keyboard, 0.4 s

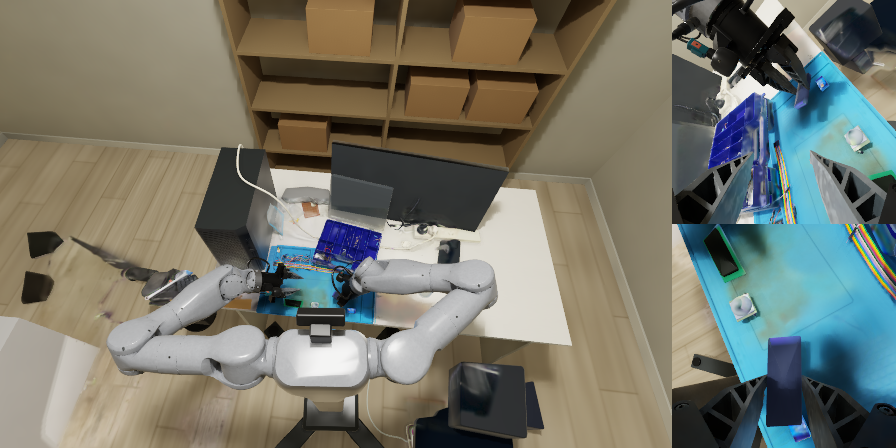R 10 1256 450, -39 92 3, 55 20 81, 24. L -142 1171 474, 83 53 19, -29 69 -67, 43. Camera 1329, -1 85 52, 100 1 0

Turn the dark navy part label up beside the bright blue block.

R> a1 r17 w1 k7 q2 j11 x24 L> d16 s2 i15 e8 l4 x1
